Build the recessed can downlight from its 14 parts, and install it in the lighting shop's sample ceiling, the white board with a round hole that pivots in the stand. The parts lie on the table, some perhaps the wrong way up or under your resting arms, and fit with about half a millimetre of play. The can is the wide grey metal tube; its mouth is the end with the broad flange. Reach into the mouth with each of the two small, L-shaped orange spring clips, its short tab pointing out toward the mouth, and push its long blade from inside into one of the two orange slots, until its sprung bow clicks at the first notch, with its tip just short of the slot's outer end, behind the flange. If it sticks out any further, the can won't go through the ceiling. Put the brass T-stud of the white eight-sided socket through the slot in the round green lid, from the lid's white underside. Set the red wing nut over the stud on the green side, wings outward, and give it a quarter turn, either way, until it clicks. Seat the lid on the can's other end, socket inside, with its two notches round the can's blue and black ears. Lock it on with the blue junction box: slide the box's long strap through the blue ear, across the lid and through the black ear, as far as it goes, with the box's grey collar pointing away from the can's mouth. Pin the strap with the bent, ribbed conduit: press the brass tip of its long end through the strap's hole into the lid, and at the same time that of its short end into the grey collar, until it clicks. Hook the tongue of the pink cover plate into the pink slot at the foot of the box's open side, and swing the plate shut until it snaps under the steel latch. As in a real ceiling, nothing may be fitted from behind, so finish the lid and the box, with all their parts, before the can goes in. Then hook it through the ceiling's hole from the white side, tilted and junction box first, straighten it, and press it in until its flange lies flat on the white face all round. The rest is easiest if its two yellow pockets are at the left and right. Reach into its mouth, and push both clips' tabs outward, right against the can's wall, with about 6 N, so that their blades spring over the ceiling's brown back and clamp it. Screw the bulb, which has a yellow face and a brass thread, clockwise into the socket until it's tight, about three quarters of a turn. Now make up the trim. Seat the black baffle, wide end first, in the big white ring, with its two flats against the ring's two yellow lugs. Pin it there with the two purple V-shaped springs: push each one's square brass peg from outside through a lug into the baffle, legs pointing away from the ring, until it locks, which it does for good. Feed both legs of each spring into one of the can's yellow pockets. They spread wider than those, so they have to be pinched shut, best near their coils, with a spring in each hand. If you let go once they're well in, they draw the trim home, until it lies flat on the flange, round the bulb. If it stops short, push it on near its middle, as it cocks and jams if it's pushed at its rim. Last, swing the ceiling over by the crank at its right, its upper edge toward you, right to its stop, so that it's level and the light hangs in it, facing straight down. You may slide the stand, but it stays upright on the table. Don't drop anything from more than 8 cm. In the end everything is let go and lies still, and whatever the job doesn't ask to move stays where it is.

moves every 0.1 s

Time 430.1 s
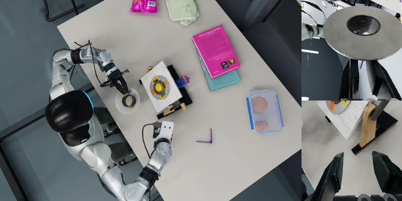C576 R516775293504563578596518480041e488728223 L478755319555505417578532554012e407759358

R526513489497522497500
R526513489497522497500
R526513489497522497500
R525513489497522497506
R524513489497522497506
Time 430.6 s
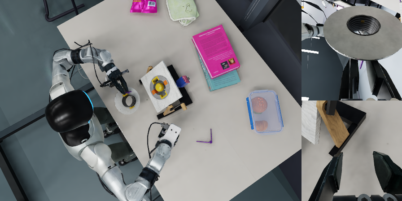C576 R528780289532565569586511449045e488730223 L478755319555505417578532554012e407759358

R525513489497522497505
R525514488497522497500
R526514487497522496500
R527513486497523496500e505520503
R527513486497523496500e505522504
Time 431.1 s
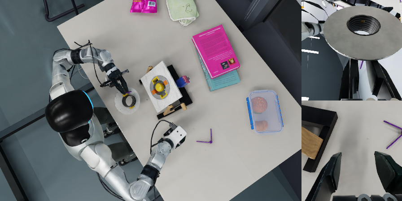C576 R538787285555565552565506424048e491736225 L478755319555505417578532554012e407759358

R528508487497523495500
R530505487496522494500
R528508487496522495500
R528509486497522495500
R527510485496523495500
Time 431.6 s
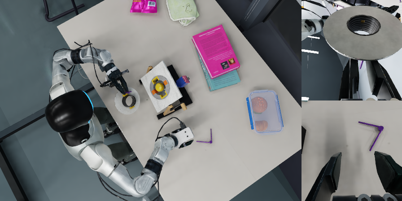C576 R549791281572563528537499407048e494745230 L478755319555505417578532554012e407759358

R526509485496521495500e504523515
R523507486496518495500e502521514
R520503486497515495500
R514499489497509496500
R511499493498507497500
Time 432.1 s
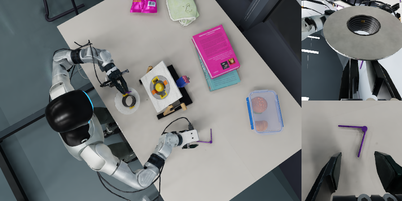C576 R556796277579561509515495401048e495753236 L478755319555505417578532554012e407759358

R511498496498507497500
R510500496498507497500
R510500494498506497500
R509501494498506497500
R509500496498506497500e500508509
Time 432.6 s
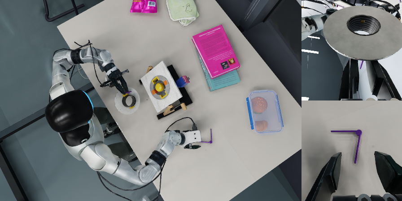C576 R560797275580560500505494400048e496755240 L478755319555505417578532554012e407759358

R507499497498505497500
R505497497498503498500
R503497496498501498500
R501498499
R501497500
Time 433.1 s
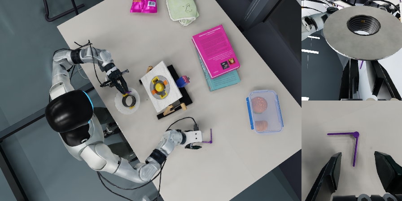C576 R561797275581559497501493400048e496757241 L478755319555505417578532554012e407759358

R501497500
R501498500
hold
hold
hold
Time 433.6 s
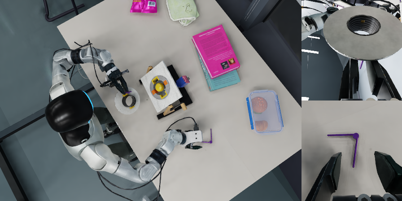C576 R561796275582558497501493400048e496757242 L478755319555505417578532554012e407759358

hold
R507505500499500500470
R513509499499500500470
R514510497499500500484
R511510496
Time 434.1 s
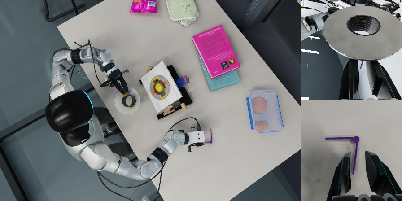C576 R565799274582557496501492400019e497757244 L478755319555505417578532554012e407759358

R510509498
R509508499
R508506498
R508506498
R505504500
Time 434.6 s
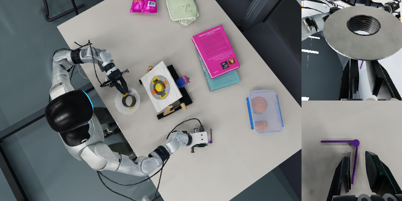C576 R569801274582557496501492400019e497758248 L478755319555505417578532554012e407759358

R505504500
R505504501
R505504500
R503503499
hold
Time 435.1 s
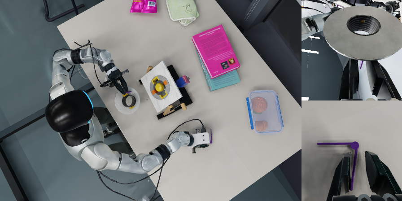C576 R571803273582557496501492400019e498758251 L478755319555505417578532554012e407759358

R500501502
R500500503
R500500503500500500481
R500500501500500500481
R500501500500500500494
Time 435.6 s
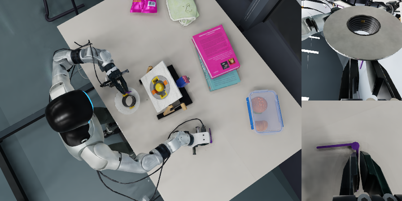C576 R571803274582557496501492400003e498758251 L478755319555505417578532554012e407759358

hold
hold
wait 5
R498485500499499499498 L501503499496499504490
R496470501497499497498 L503507498492499508490
R495465504498498497498 L504509498489499510490
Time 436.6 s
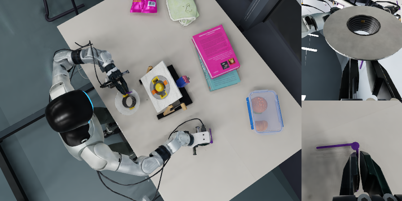C576 R570797273583555495502489401003e498756247 L478755318556503417576538553012e408759357

R493463505496496493498 L505511499489499511490
R492460504493496490498 L505510499489499512490e503500501
R491459504493495488498 L504509498489499512490e503499501
R489464505491494486498 L505511498488499514490
R488468504489493484498 L506512498486499515490
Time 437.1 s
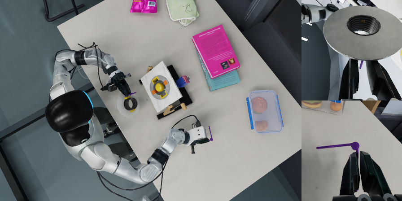C576 R567783274590544496506478403003e498751241 L480759318557500418568556547012e409760357

R487471504489493482498 L507515497485500517490
R487472503489493481498 L507515497485500518490
R487475503489492480498 L507515497485501519490
R487476504489492480498 L506516497486501519490
R487479503489492480498 L506516496486501519490
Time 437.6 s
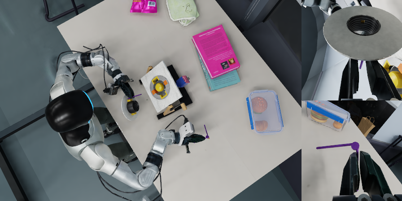C576 R561774276598519501510458410003e496750235 L484765317557498418551579533012e414763356

R487480503489492480498e493505490 L506516496486502519490
R486482502489492479498e493505490 L507515496486502520490
R487480503490492479498 L507516496487502520490
R487481504490491479498 L506517495487503520490
R486485502490491480498 L506517495488503520490
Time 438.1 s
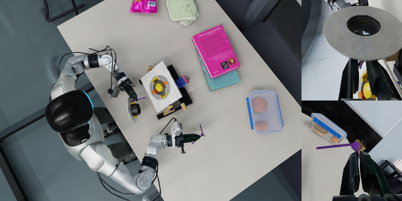C576 R555769277599493513507440420003e494751232 L488772316556499417527595517012e420765355

R485487502490491480498 L504511497492502514490
R485488502489490480498 L500505498495501507490
R485490502489490480498 L499500498497501502490
R485491501489491480498 L499498498
R485493501489490481498 L499499498
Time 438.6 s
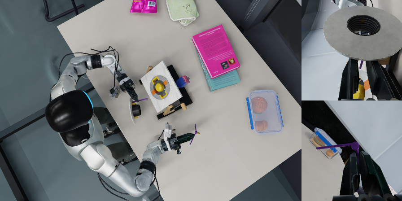C576 R548765278590470531499427432003e492751229 L489776315556500417515598511012e423766355

R485494500489490481498 L499498498
R485495500489490481498 L499498498
R485496501489490482498e494504493 L499498499
R485497500488490482498e493503493
R485496500488490482498
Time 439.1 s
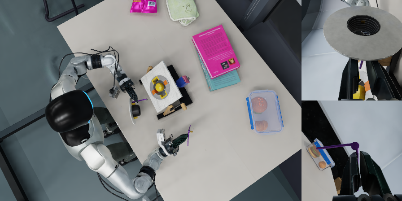C576 R541765279572455553487417446003e490752227 L489775315555499417515598509012e423766355

R485495502489488482498
R484498500488489483498
R484500500488489483498
R484500500488489483498
R485501500487488484498
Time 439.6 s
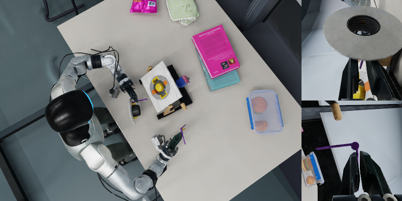C576 R535764281550450571475413457003e490751227 L489775315555499417515598509012e423766355

R485502499487488484498e497499495
R485502499487488485498e496499495
R485501500488489485498
R485500501487489485498
R485501499487489485498
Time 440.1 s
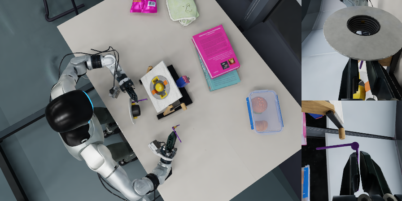C576 R526765282521459589462413468003e490750226 L489775315555499417515598509012e423766355

R485503499486488485498
R485505499486488486498
R485505499486488487499
R484506499486489487499
R484506499485489487499
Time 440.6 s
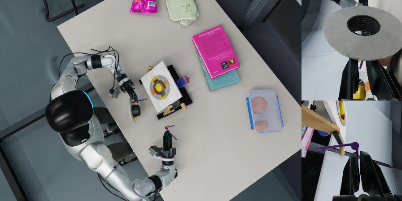C576 R519767283496477597449417478003e490745225 L489775315555499417515598509012e423766355

R484505499485488487499
R484505500485488488499e497490495
R484507500484488489499e496490495
R484504501485488488499
R484503502485488488499
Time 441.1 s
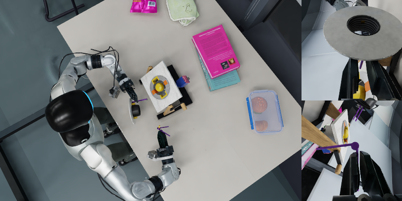C576 R513770284476500597439422485003e490741224 L489775315555499417515598509012e423766355

R483504502484489489499
R483505501484489489499
R482506501484489489499
R482507501483489490499
R482507501483489490499
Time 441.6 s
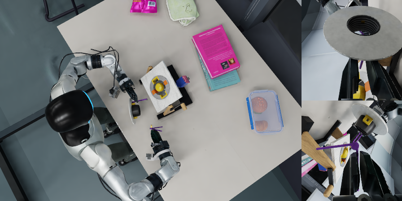C576 R504772285460531586427432491003e489733224 L489775315555499417515598509012e423766355

R482507501483489490499
R481507501483489491499
R481506502482489491499
R483505505487493493499
R486503507492496496499
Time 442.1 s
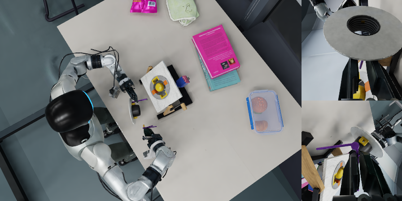C576 R496775287454556569420441494003e490730225 L489775315555499417515598509012e423766355

R488502508496498499499
R491498509
R493498508
R494497508
R495497508
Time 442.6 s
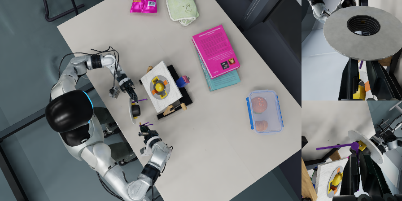C576 R493776290453559566419442494003e491730226 L489775315555499417515598509012e423766355

R495497508
R495497508
R496497506
R498497503
R499497502
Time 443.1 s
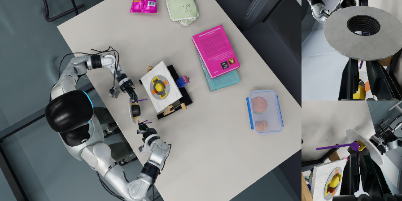C576 R491776291453559566419442494003e491731226 L489775315555499417515598509012e423766355

R500497502
R500497502
R500497502
R500498501
hold
hold
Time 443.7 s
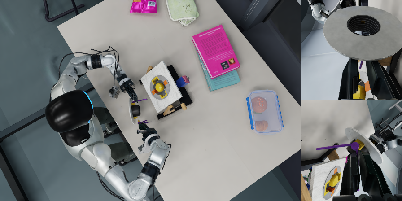C576 R491775292453558567419441494003e491731226 L489775315555499417515598509012e423766355

hold
R497501500502501501499
R495503501503502502499
R496502502503502502499
R496502502504502502499
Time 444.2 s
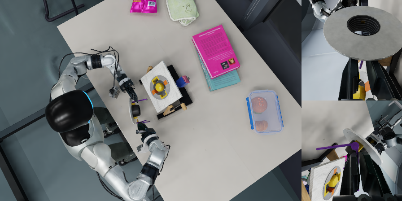C576 R490776292453555569421440494003e491731226 L489775315555499417515598509012e423766355

R495503501504503502499
R495503501503502502499
R497501501
hold
hold
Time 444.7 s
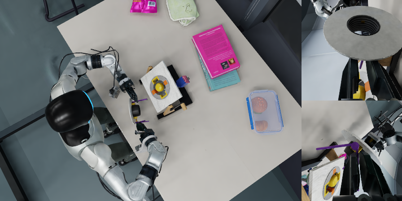C576 R488777293453551572422438493003e490732225 L489775315555499417515598509012e423766355

hold
hold
hold
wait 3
R499501501501500500499
hold
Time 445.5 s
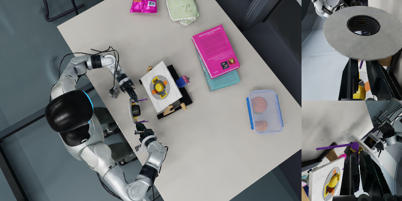C576 R488777293453551572422438493003e490732225 L489775315555499417515598509012e423766355

hold
hold
hold
R499500503
R499499506
R499498507
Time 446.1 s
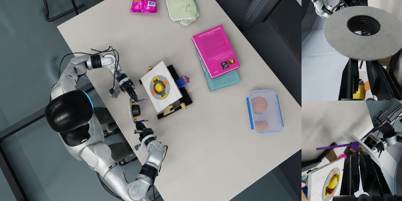C576 R488778294453551572422438494003e491732225 L489775315555500417515598509012e423766355

R499497509
R499496510 L501499498
R498495512503499500499 L500498498
R499494510504499500499 L500498497
R499493509504499500499 L500498497
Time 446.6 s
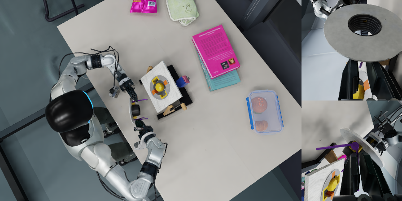C576 R487778296453552572422438494003e492734226 L489776315556500417514598510012e423766355

R500495504 L500498498
R500496504
R500496503
R500496503
R500496503
R500496503
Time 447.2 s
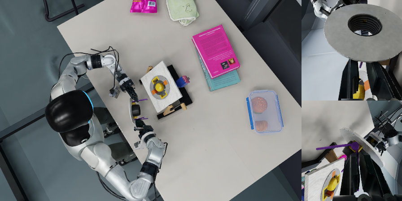C576 R487778296453552572422438494003e492734227 L489775315556500417515598510012e423766355

R499497503
R499497503
R499497503
R499497503
R499497502
R499497502
R499497503
R499497503
R499497502
R499497505 L500500496
R499496508 L500500494
R498496510 L501501492
R497495511502500501499 L500501489
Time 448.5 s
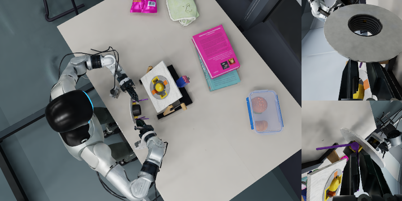C576 R488779297455555571421439497003e492734227 L490776316557501418515598512012e422766355

R496493513 L500500487
R495491515503499501499 L499499485498502500490
R494490514505498502499 L498497485497503499490
R492488513507497502499 L497495485496504499490
R492486513509496503499 L496494485496505499490
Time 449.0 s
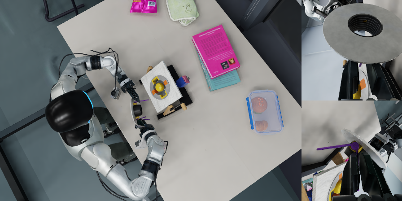C576 R489780297458559569420440502003e493734228 L491778315560504420513598514012e422766354

R491486514509496503499 L496494486496505499490
R492487510509496503499 L495493489496505499490
R492487507509496502499 L495493492496505498490
R492488505509496502499 L495492494496505498490
R494490503507497501499 L495494498497504499490
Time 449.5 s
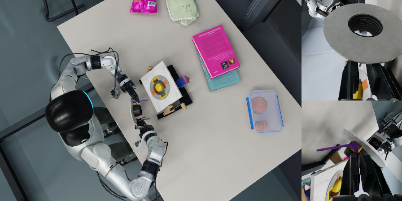C576 R489779297456556570421438499003e493734227 L490777315558502419514598512012e422766355

R495492503506497501499 L496496498497504500490
R496494501505498501499 L497497500498503500490
R498496498504498500499 L498499502
R498498497 L498500502
R499499498 L499501501
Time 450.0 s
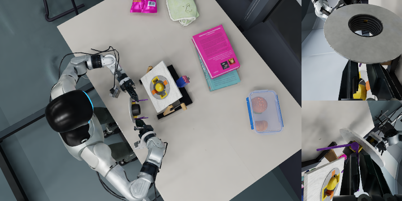C576 R487777297454552572422438494003e492734227 L489775315556499417516598509012e423765355

L499502501
L499502501
L500502501
L500503501
L500503501
L500503501
